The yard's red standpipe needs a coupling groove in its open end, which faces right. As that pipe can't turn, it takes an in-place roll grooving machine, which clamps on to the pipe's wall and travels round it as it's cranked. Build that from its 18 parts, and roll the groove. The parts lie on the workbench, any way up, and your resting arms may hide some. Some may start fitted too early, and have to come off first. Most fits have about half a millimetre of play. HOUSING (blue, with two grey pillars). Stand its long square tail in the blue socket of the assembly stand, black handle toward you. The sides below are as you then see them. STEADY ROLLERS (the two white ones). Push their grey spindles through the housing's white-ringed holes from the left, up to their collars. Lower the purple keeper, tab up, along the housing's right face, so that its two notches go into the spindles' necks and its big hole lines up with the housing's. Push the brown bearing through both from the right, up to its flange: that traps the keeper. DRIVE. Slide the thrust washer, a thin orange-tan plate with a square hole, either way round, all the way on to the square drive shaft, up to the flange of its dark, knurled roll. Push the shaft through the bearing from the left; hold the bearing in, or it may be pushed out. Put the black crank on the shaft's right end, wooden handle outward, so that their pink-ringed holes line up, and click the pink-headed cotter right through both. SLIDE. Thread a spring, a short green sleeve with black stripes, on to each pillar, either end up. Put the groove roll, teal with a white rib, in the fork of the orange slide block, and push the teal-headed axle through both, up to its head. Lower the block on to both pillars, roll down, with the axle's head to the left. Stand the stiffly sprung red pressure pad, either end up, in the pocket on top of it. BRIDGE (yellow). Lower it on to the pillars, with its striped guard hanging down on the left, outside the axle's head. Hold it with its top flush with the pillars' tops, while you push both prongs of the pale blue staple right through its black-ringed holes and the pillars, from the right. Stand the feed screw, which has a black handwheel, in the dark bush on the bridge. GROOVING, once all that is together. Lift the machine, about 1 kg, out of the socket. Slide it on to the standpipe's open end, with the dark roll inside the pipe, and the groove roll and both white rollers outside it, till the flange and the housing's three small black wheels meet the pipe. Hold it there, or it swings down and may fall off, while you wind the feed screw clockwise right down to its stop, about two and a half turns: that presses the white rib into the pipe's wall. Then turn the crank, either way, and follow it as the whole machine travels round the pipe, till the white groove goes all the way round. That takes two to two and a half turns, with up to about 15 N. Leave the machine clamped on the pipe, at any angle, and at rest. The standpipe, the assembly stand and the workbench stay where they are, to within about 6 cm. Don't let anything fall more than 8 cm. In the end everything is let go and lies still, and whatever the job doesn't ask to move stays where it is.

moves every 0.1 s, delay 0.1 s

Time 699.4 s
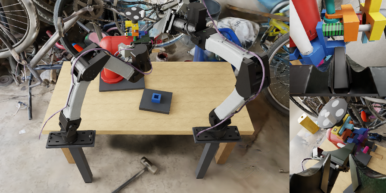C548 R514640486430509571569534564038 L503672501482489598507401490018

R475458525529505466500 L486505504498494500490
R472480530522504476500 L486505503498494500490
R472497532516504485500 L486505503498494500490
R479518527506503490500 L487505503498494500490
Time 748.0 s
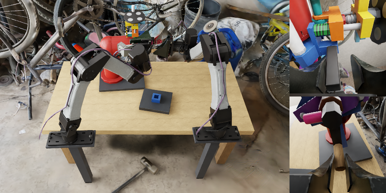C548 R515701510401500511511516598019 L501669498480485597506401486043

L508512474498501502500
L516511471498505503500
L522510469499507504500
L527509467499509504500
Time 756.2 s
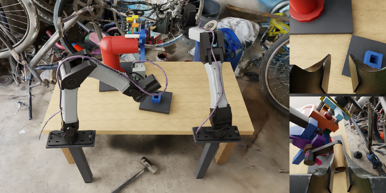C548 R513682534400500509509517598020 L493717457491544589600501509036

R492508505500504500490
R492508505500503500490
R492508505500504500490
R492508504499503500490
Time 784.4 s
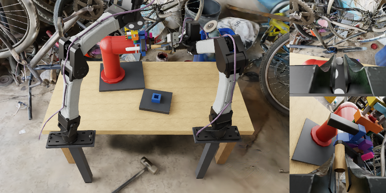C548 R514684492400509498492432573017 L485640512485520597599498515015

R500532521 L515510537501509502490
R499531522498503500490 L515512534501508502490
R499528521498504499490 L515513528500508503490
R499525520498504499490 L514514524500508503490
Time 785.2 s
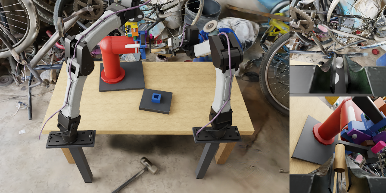C548 R514690495400508496492433574017 L483641521484518597599498516015

R499515514498504498490 L518513512499509502490
R499515514498504498490 L518513512499509502490
R499515514498504498490 L517512511498508502490
R499515514498504498490 L516512508498508501490
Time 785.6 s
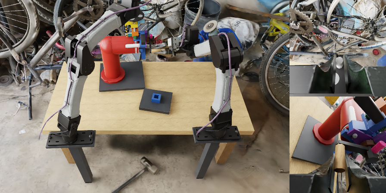C548 R514691496400508497492433574017 L484641523485516598599500515015

R499513513498504499490 L515512505498508500490
R499510511499503499490 L515511501497507500490
R499508509 L514511498497506500490
R499507509 L513510498497505499490
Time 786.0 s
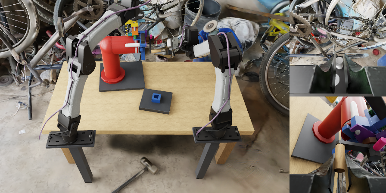C548 R514692497400509498493434575017 L484641524487516598599501513015

R499507509 L513510498497504499490
R499507509 L511510498498504499490
R499507509 L511509498498503500490
R499507509 L510510498498503500490
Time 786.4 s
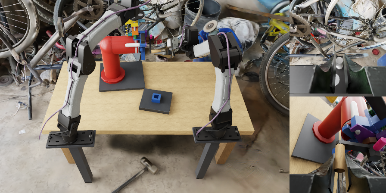C548 R514692497400509498493434575017 L484641525487516598599500513015

R499507509 L510509497497503500490
R499507509 L509509498497503500490
R499507509 L508509498497503500490
R499507509 L506509499498502500490
R499507509 L506509499498502500490
R499507509 L505508499
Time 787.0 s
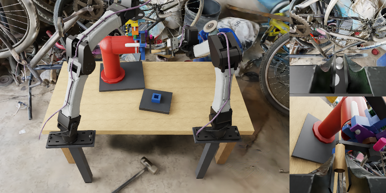C548 R514692496400509498493434575017 L485641525488516598599500512015

R499507509 L504508498497501500490
R499507509 L504508498
R499507509 L503508498
R499506509 L503508498497501502490
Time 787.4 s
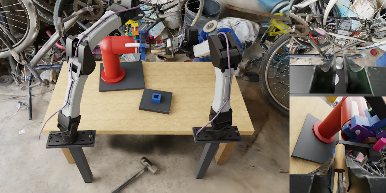C548 R514692496400509498493434575017 L485641525488516598599498512015

R499506509 L503507498497501502490
R499507509 L502507498497501502490
R500507509 L501507498498501503490
R500507510498503499490 L501507498498501503490
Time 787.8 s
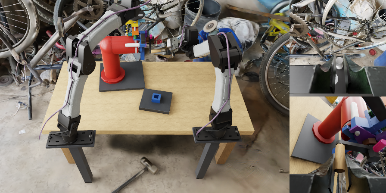C548 R514692496400508497493433574017 L486641525489516598599497511015

R500508510498503499490 L501507498498500503490
R500508510498503499490 L500507498498500503490
R500508510498503499490 L500506498498500503490
R500508510498503499490 L499507499498500503490
R500508510498503499490 L499506498498500503490
R500508510498503499490 L499506498498500503490
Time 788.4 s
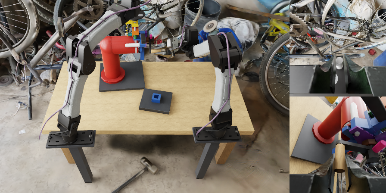C548 R514692496400508497492433574017 L486641525490516598599497511015

R500508510498503499490 L499505498498500503490
R500508510498503499490 L499505498498500503490
R500508510498503499490 L499505498498500503490
R500508510498503499490 L499505498498500503490
R500508510498503499490 L499505498498500503490
R500508510498503499490 L498505498498500503490
R500508510498503499490 L498505498498500503490
R500508510498503499490 L498504498498500503490
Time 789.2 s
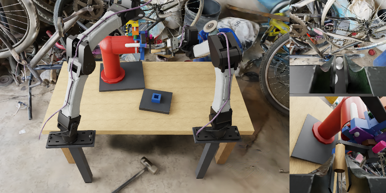C548 R514692496400508497492433574017 L486642525490515598599497511015

R500509510498503499490 L498504498498500502490
R500509510498503499490 L498504498498500502490
R500509510498503499490 L498504498498500502490
R500505506500502499490 L498504498498500502490
R500501501502500500490 L498504498498500502490
R500502501500500500526 L498504498498500502490
R500504500499500500526 L498504498498500502490
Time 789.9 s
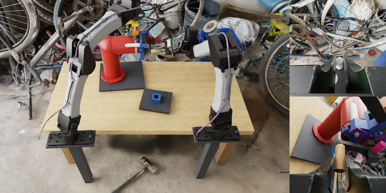C548 R513691496400508496492432573020 L486642525490515598599497510015

R506507500498500499521 L498504498498499503490
R521511507495503498500 L496504498497499502490
R532511507494503498500 L496504498497499502490
R542511508493504498500 L496504498498499502490
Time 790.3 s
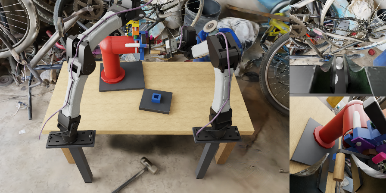C548 R512692492401507490488430571042 L487642525491515598599497510015

R544509511493506498500 L496504498497499502490
R544504516495508498500 L496504499497499502490
R535501515496508498500 L496504499497499502490
R529500514496508498500 L496504498497499502490
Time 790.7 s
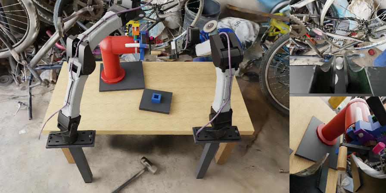C548 R518691494401507490488429570042 L487642525491515598599497510015

R529502517491509498490 L496504498497499502490
R532504523486510499490 L496504498497499502490
R544510535477514499483 L496504499497499502490
R553519545469517499489 L495504499497499502490
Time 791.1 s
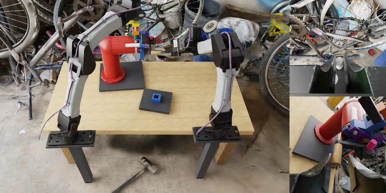C548 R521689496400505492490431572028 L487642525491515598599497510015

R543520553474517497483 L496504499497499502490
R529520555481515495489 L496504498497499502490
R504509537497509494482 L495504498498499502490
R487503521508506493489 L496504499497499502490
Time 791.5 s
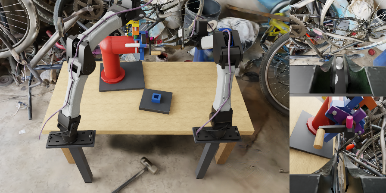C548 R525684510400505498495434575002 L487642525491515598599497510015

R484503510508506493500 L495504499497499502490
R489500510506508494500 L495504498497499502490
R503497513503508496500 L496504498497499502490
R511493512501508498500 L495504499497499502490
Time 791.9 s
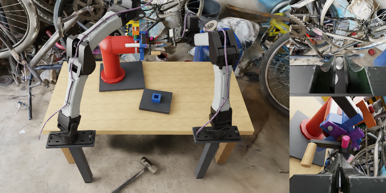C548 R515683508400508495491427567000 L487642525491515598599498510015

R511495512499508498500 L495504499497499502490
R507497511498508498500 L495504499497499502490
R507497511498508498500 L495504499497499502490
R508497511498508498500 L496504498497499502490
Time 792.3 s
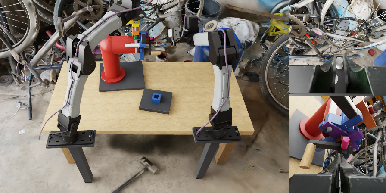C548 R515683508400508495491427568000 L487642525491515598599498510015

R508497511499507498500 L496504498498499502490
R508497510499507498500 L496504499498499502490
R508497510499507498500 L496504499498499502490
R508497510499507498500 L496504499498499502490
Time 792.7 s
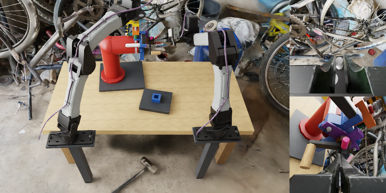C548 R515683508400508496491427568000 L487642525491515598599498510015

R508498509499506498500 L496504499498499502490
R507499508498505499500 L496504499498499502490
R507501506498504499500 L496504499498499502490
R507503504497503499500 L496504499498499502490
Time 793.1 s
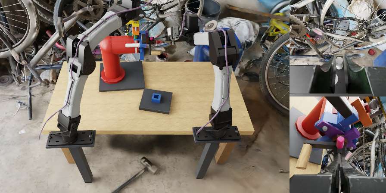C548 R515682510400510500493427568000 L487642525491515598599498510015

R506503503 L496504499498499502490
R506503502 L496504499498499502490
R505503502 L496504499498499502490
R504503501 L495504499498499502490
R503503500 L496504499498499502490
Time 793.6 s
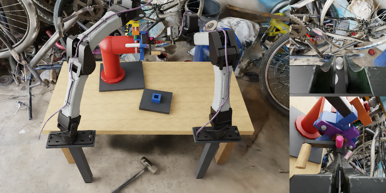C548 R515682510400510501493427568000 L487642525491515598599498510015

R503502500 L496504499497499502490
R503501501 L496504499498499502490
R502501500 L496504499498499502490
L496504499498499502490
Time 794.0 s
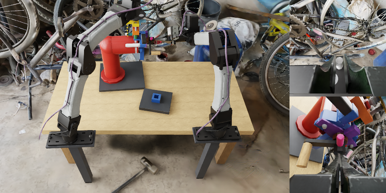C548 R516683510401510501493428569000 L487642525491515598599498510015

L496504499498499502490
L496504499498499502490
R497499500 L496504499498499502490
R495499501501500501500 L496504499498499502490
R493499501 L496504499498499502490
R491499502 L496504499498499502490
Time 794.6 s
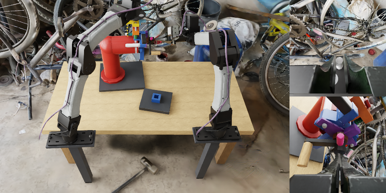C548 R516683510401510501494429571000 L487642525491515598599498510015

R490501503 L496504499498499502490
R488502502 L496504499498499502490
R486503501502499501500 L496504499498499502490
R485504500 L496504499498499502490
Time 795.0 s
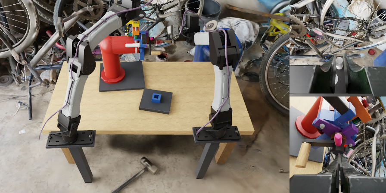C548 R515682511400510502495429571000 L487642525491515598599498510015

R487506500 L496504499498499502490
R490507501 L496504499498499502490
R490507500 L496504499498499502490
R490507500 L496504499498499502490
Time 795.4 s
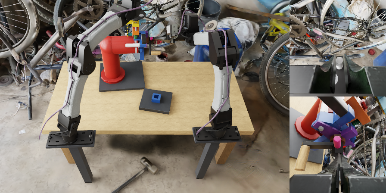C548 R514681511400509502495430571000 L487642525491515598599498510015

R490508500 L496504499498499502490
R490508500 L496504499498499502490
R490508499 L496504499498499502490
R490509499 L496504499498499502490
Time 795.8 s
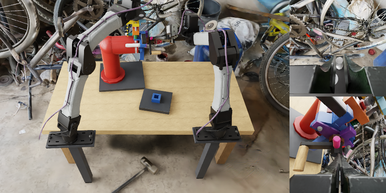C548 R514681511400509503496428570000 L487642525491515598599498510015

R491510498 L496504499498499502490
R492509497 L496504499498499502490
R492509495498497499500 L497504499
R492508494497497499500 L497504499
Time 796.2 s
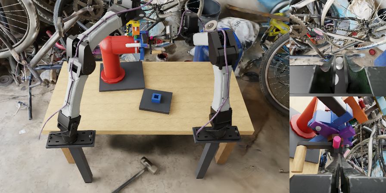C548 R514681513400509504497427568000 L487642525490515598599498510015

R492508494497497499500 L497504499
R492508493497497499500 L497504499
R492508493497497499500 L497504499
R491509491497496499500 L497504499
R489509489496495499500 L497504499
R487510487496494499500 L497504499
R486510485496493499500 L497504499
R485511484495493499500 L497504499
R484511482495492499500 L497504499
R483512481495492499500 L497504499
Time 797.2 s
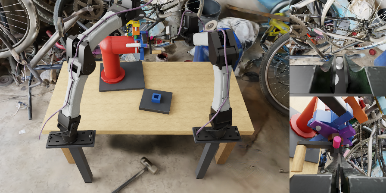C548 R514681513400509504497426568000 L487642525490515598599498510015

R482512480494491499500 L497504499
R481513479494490499500 L497504499
R480514477494490499500 L497504499
R479514476493489499500 L497504499
R478514475493489499500 L497504499
R477515474492488499500 L497504499
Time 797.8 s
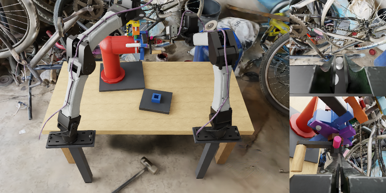C548 R514681513400509504496426567000 L487642525490515598599498510015

R477515473492488499500 L497504499
R477515473492488499500 L497504499
R477514473492488499500 L497504499
R477514473492488499500 L497504499
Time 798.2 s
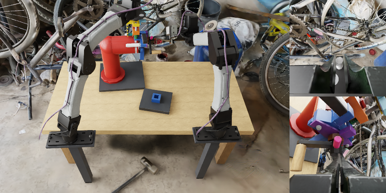C548 R514681513400509504496425566000 L487642525490515598599498510015

R477514473491488499500 L497504499
R477514473491488499500 L497504499
R477514473491488499500 L497504499
R477514473491489499500 L497504499
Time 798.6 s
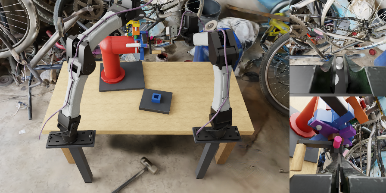C548 R514681513400509504496425566000 L487642525490515598599498510015

R477514473491489499500 L497504499
R477514473491489499500 L497504499
R477514473491488499500 L497504499
R477514473491489499500 L497504499
R477514473491489499500 L497504499
R477514473491489499500 L497504499
R477514473491489499500 L497504499
R477514473491489499500 L497504499
R477514473491489499500 L497504499
R477514473491489499500 L497504499
R477514473491489499500 L497504499
R477514473491489499500 L497504499
R477514473491489499500 L497504499
R477514473491489499500 L497504499
R477514473491489499500 L497504499
R477514473491489499500 L497504499
R477514473491489499500 L497504499
R477514473491489499500 L497504499
R500500500500500500500 L497504499
L497504499
R498501498 L497504499
R498501498 L497504499
R498501498 L497504499
R498501498 L497504499
R498501498 L497504499
R498501498 L497504499
R498501498 L497504499
R503502496498498500500 L497504499
R508504495498497500500 L497504499
R515502496499497500500 L497504499
R522500497500497500500 L497504499
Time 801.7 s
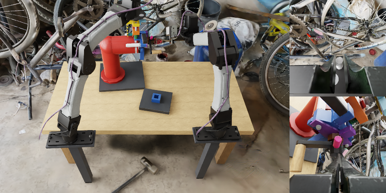C548 R514681513400509504496424565000 L487642525490515598599498510015

R529494509509499502500 L497504499
R536488522518500503500 L497504499
R535500529532503503500 L497504499
R533514533544506503500 L497504499
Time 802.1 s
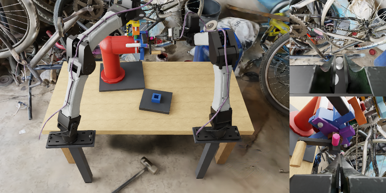C548 R518681515400506502496416554000 L487642525490515598599498510015

R522534518548505501500 L497504499
R514549505548504499500 L497504499
R507556497549503499500 L497504499
R503556495551502499500 L497504499
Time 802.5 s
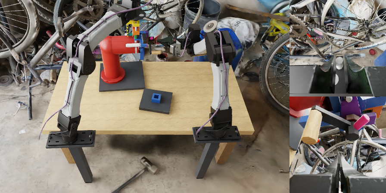C548 R519699516400504504497401510000 L487642525490515598599498510015

R490549490549501500500 L497504499
R481540486546501501500 L497504499
R478528489534504502500 L497504499
R479522494523507502500 L497504499
